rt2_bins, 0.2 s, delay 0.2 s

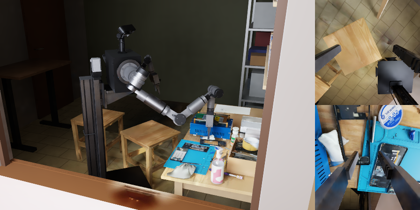R 522 -433 68, 0 0 -100, -51 -86 0, 36. L 469 392 124, 26 -2 -97, -3 -100 1, 92. Base. Head -45 48. Camera -352 -1933 899, 31 89 -34, 94 -33 0

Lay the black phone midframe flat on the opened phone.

0 126 128 112 128 128 130 198 128 128 128 128 128 128 0 128 128 128 128 128
